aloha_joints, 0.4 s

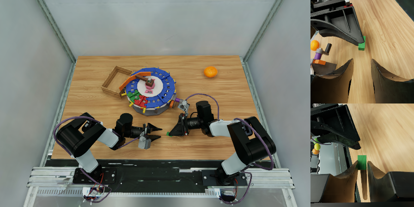R joints 20 90 27 22 -63 14, 199 -64 61, 1 95 -32, 60 -26 -76, 17. L joints -39 98 18 61 53 56, 196 -2 64, -5 -98 -19, -76 16 -64, 34. Camera -142 -3 941, 50 2 -86, 2 -100 -2
[-0.684, 1.706, 0.322, 1.065, 0.920, 0.976, 0.39, 0.343, 1.571, 0.472, 0.381, -1.095, 0.247, 0.20]

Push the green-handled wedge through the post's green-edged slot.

[-0.684, 1.707, 0.322, 1.065, 0.920, 0.972, 0.39, 0.343, 1.578, 0.483, 0.382, -1.118, 0.246, 0.00]
